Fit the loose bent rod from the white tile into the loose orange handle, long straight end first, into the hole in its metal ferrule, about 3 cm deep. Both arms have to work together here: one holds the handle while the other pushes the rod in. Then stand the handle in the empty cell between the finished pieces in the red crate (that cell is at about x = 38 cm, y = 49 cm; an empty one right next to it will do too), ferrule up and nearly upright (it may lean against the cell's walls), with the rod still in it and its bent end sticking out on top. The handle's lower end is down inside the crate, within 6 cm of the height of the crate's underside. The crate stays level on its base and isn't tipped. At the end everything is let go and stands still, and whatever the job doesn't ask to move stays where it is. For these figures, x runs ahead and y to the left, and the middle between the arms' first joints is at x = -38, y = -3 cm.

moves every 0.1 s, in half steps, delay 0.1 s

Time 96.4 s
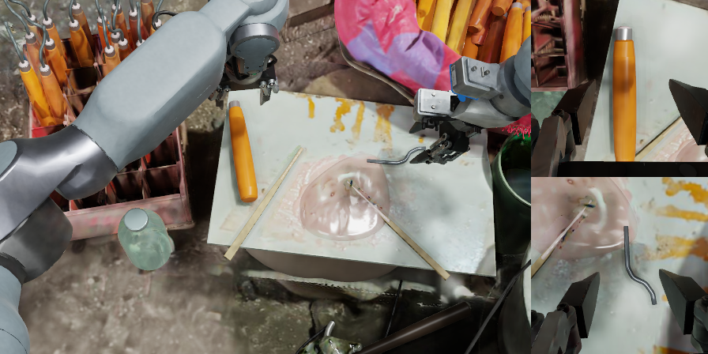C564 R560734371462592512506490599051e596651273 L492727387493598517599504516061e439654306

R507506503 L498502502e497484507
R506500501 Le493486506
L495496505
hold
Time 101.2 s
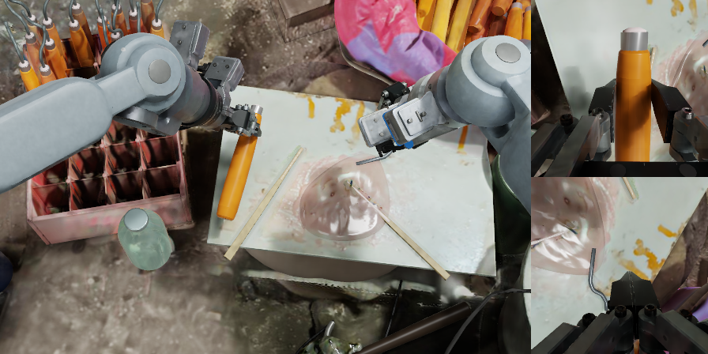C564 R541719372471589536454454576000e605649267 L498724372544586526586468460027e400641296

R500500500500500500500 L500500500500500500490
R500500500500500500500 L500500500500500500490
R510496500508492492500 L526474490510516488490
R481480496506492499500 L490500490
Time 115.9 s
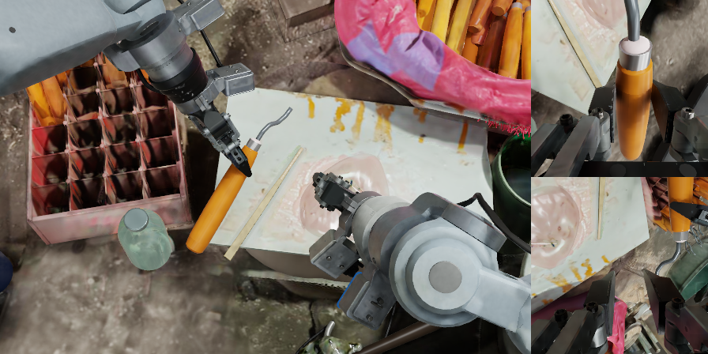C564 R522696338472570565421444526025e624639250 L494709352546584472546450426027e418600308

R526476488 L413436552536452504490
R517484494 L413450552537452502490
R503490497 L412474554536452504490e422468425
R498492500 L412488556535450502490e441480437
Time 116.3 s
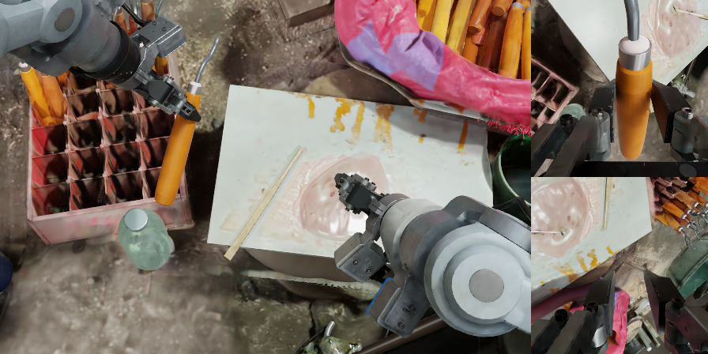C564 R528692336472570565421444525025e628637243 L475697367545588514572474436027e396588292

R497492503 L403512560536450504490
R497492503 L400532559533450503490
R498494502 L406550555531452503490
R498496500 L406564555531452503490
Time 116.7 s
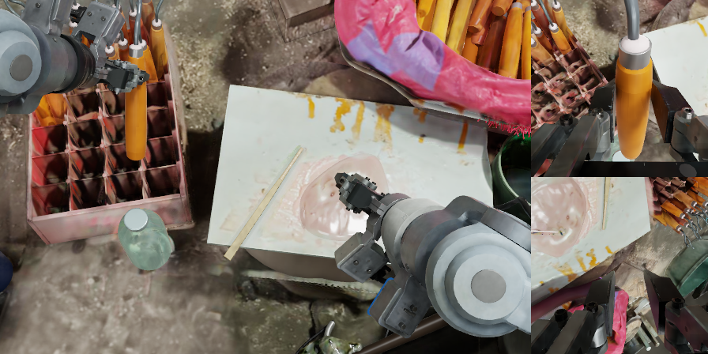C564 R528692336471570566421444525025e628637243 L455697384529579554592493461027e386590283

L407578553529452504490e501566524
L407584553528452504490e515574540
L410586559529452504490
L413588562532452505490
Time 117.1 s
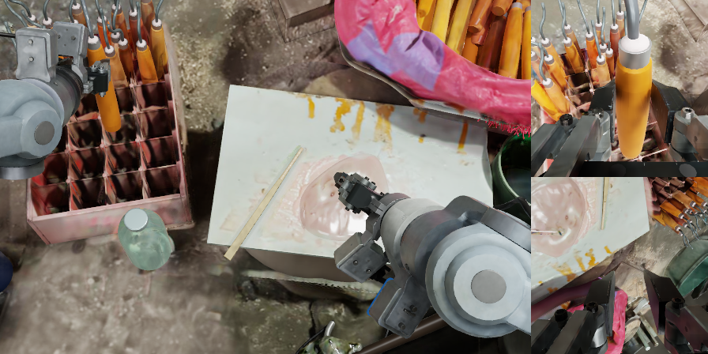C564 R527691336471570566421444525025e628637243 L437709398505562579600502493027e388603289

L413592562526458505490
L408592567522462505490
L413568568513474503490e540592524
L428554563505488503490e520574506
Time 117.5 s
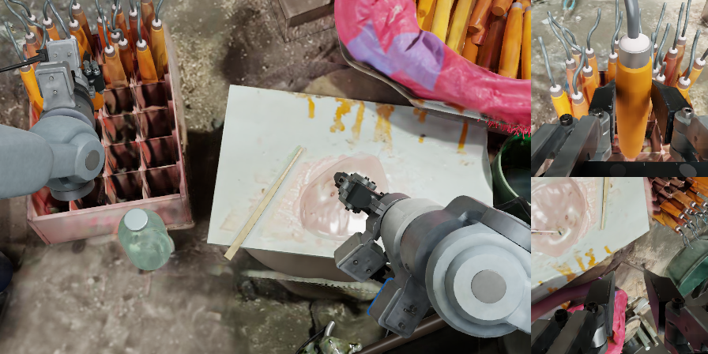C564 R527691336471570566421444525025e628637243 L423725412482546587598503518027e400620301

L435526551504492501490
L454516535500494500490
L475508516
L487502505
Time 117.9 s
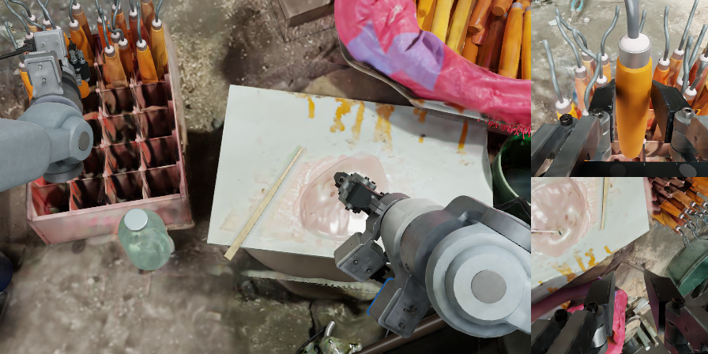C564 R527691336471570566421444525025e628637243 L414730422480544587598504521027e403629301

L495506495
L495508495
L495506495
L495506495
L495504497
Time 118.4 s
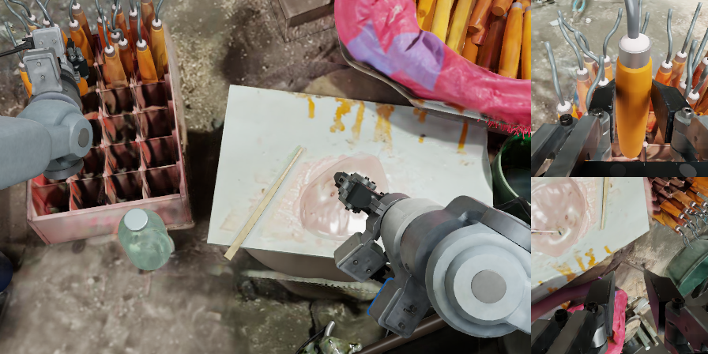C564 R527691336471570566421444525025e628637243 L414730422479544587598503522027e403630302

L496502499
hold
hold
hold
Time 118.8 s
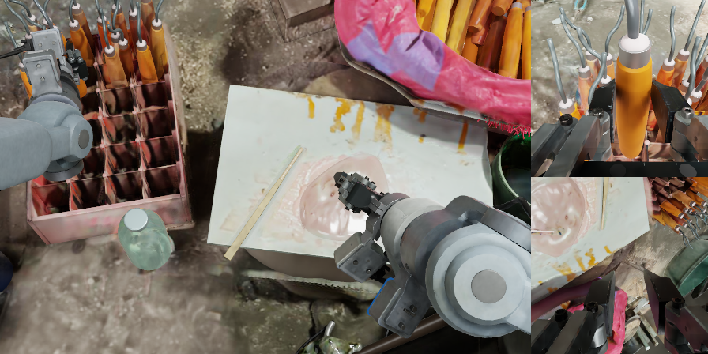C564 R527691336471570566421444525025e628637243 L413731422478545587597503522027e404630302

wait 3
L497500513
L491500526
L488504537502500502490
L487510544
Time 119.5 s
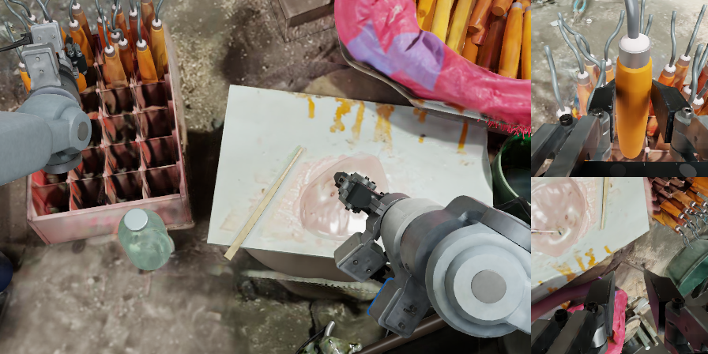C564 R527691336471570566421444525025e628637243 L412730426479544587597503522027e405631303

L489520535
L488524527
L490540512
L493552504
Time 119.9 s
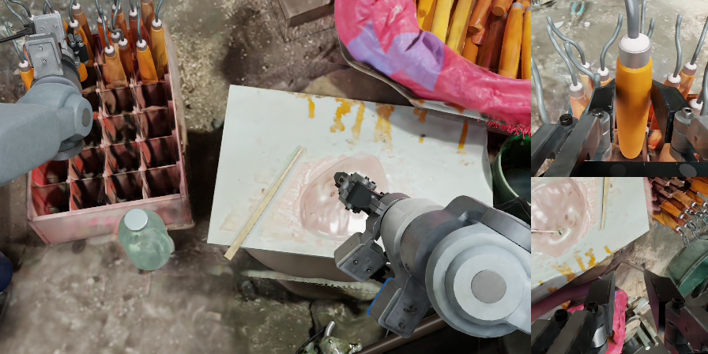C564 R527691336471570566421444525025e628637243 L411734433479543588598503522027e412638304

L495570495
L492580493e541584483
L492570492e537576480
L486554491
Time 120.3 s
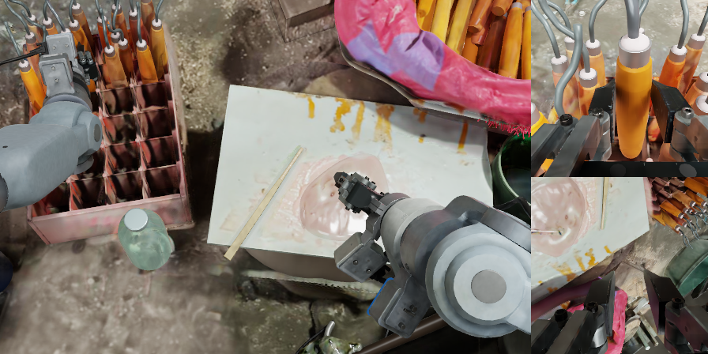C564 R527691336471570566421444525025e628637243 L413748432480544588598503521027e420651303

L487542495
L490544494
L490536494
L487522495
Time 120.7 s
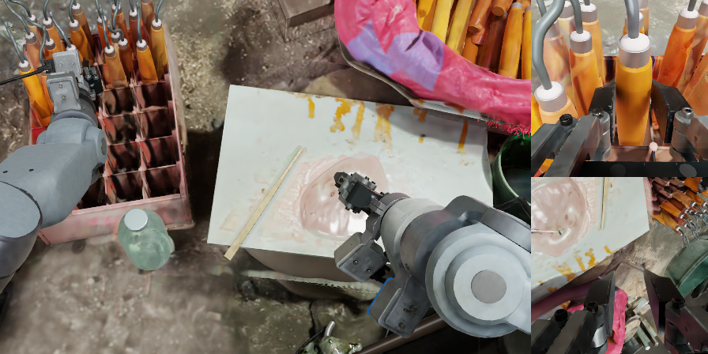C564 R527691336471570566421444525025e628637243 L413757431480544588598503521027e428661300

L485508497
L489504498
L497504497
L499504496
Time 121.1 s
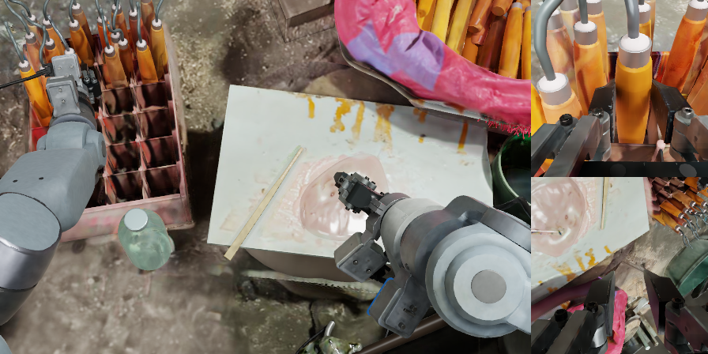C564 R527691336471570566421444525025e628637243 L411758431478543588597504522027e432665298

L499504496
L496502499
hold
hold
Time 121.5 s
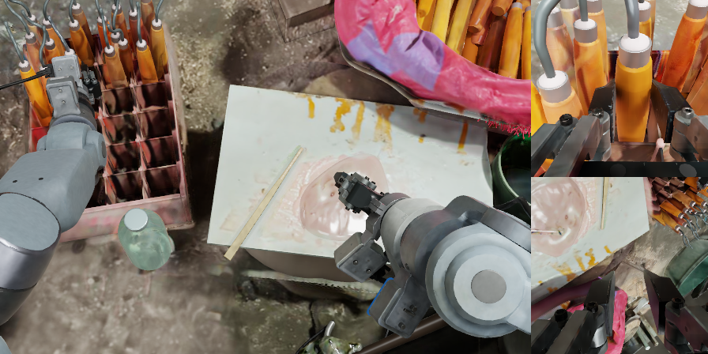C564 R527691336471570566421444525025e628637243 L411758431478543588597504522027e432665298

L503504497
L503504497
hold
L496498501
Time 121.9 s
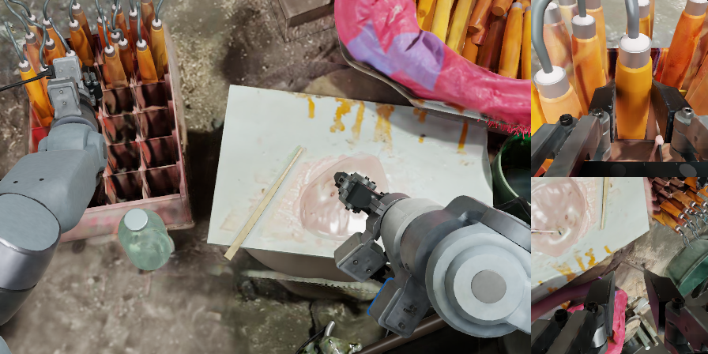C564 R527691336471570566421444525025e628637243 L412759431479544587597504522027e432665298

L496498501
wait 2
L500498500500500500518
L500498498500500500518
L504494491500500500514
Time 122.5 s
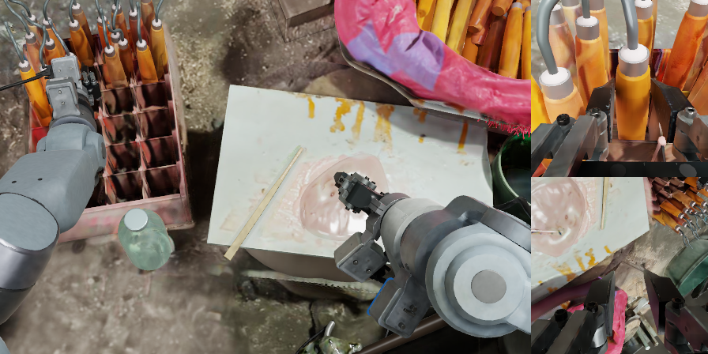C564 R527691336471570566421444525025e628637243 L411759431478543587597504523034e430664298

L510492479
L521482456
L531472438
L543462423497504495500
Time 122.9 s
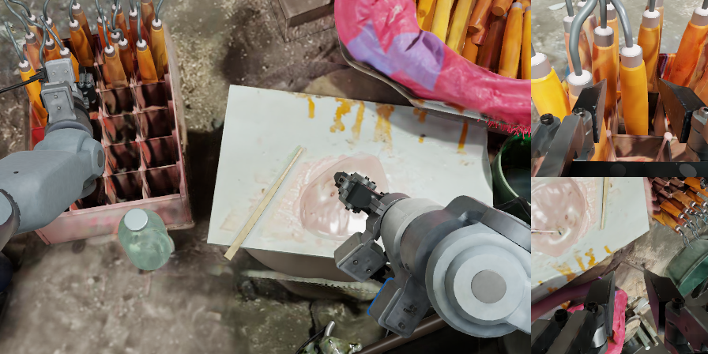C564 R527691336471570566421444525025e628637243 L409754426476542588597505524043e419655300

L548454418497504495500
L540456430497504497500
L537462443e442462478
L521480467e463486479
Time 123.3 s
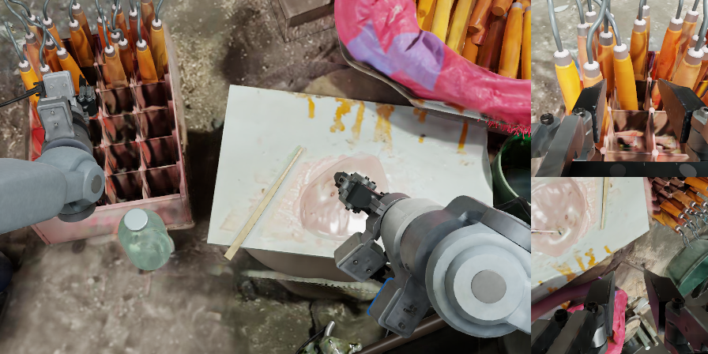C564 R527691336471570566421444525025e628637243 L415744412478542588597504523043e404640299

L511498485
L508504492
L505504493
L503504493
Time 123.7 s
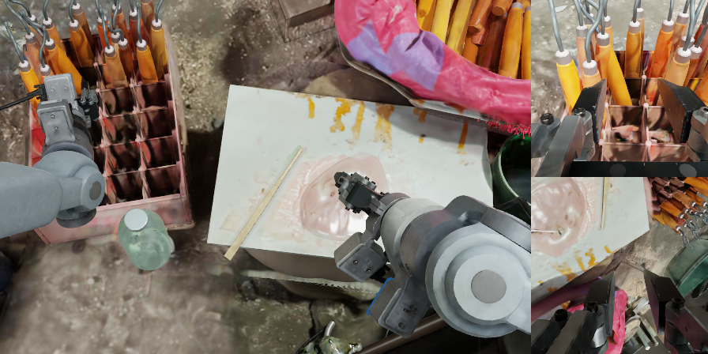C564 R527691336471570566421444525025e628637243 L416742410478543588597503522043e400639297

L503502495
L501502496
hold
hold
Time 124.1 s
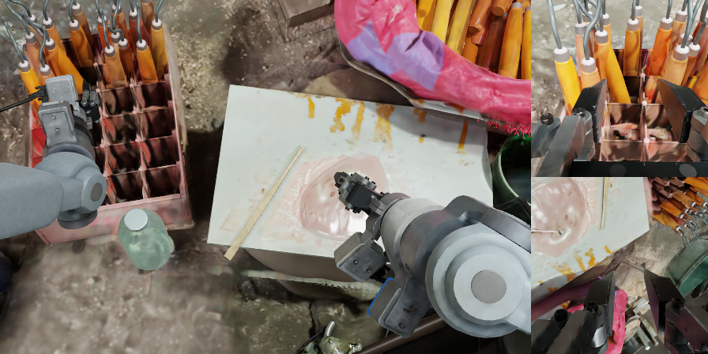C564 R527691336471570566421444525025e628637243 L417742409479543588597503522043e400639297

hold
hold
hold
hold
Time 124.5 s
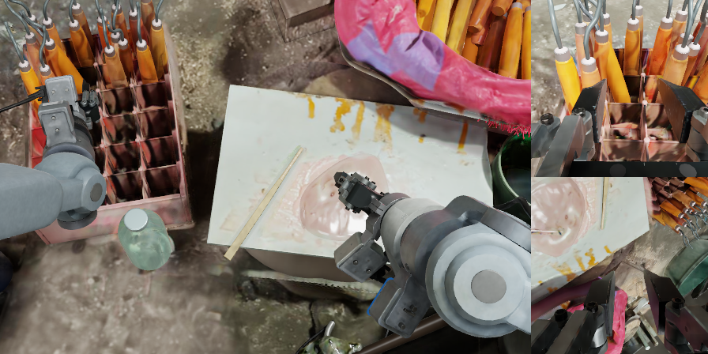C564 R527691336471570566421444525025e628637243 L417742409479543588597503522043e400639297

hold
hold
hold
hold
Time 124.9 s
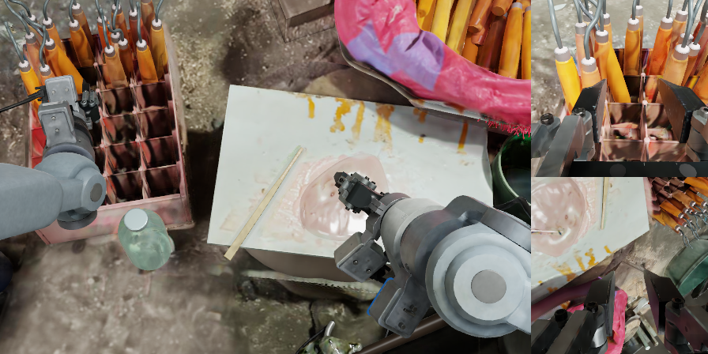C564 R527691336471570566421444525025e628637243 L417742409479543588597503522043e400639297

hold
hold
hold
hold
